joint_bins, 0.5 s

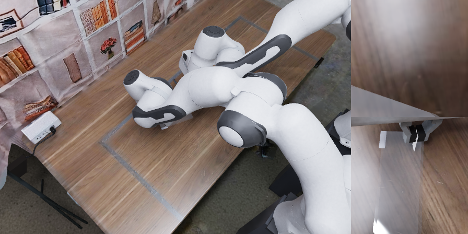R joints 19 36 13 -100 2 147 5, 595 132 155, 10 24 -97, 92 -38 0, 0. L joints 2 52 1 -85 -15 121 -24, 655 253 27, -24 -21 -95, 96 -18 -21, 3. Camera 202 671 1063, 33 -38 -86, -75 -66 0

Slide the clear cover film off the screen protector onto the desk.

135 149 125 139 125 139 132 0 129 121 129 127 129 122 128 0
